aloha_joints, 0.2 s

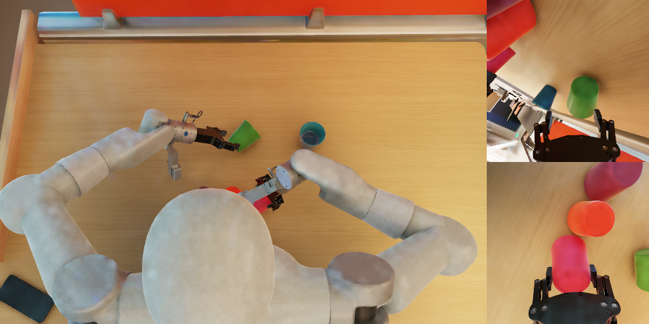R joints 36 49 -66 -119 -22 32 75, 273 -95 98, -1 24 -97, 87 48 11, 59. L joints -60 36 91 -76 99 -30 22, 442 9 93, 11 -74 -66, 71 52 -47, 70. Camera 15 -26 1257, 29 -1 -96, -1 -100 0
[-1.047, 0.623, 1.582, -1.333, 1.722, -0.525, 0.387, 0.99, 0.632, 0.847, -1.145, -2.079, -0.387, 0.553, 1.300, 0.83]

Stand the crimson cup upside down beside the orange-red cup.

[-1.063, 0.620, 1.599, -1.396, 1.776, -0.527, 0.271, 0.99, 0.792, 0.757, -1.316, -2.044, -0.467, 0.695, 1.389, 0.26]
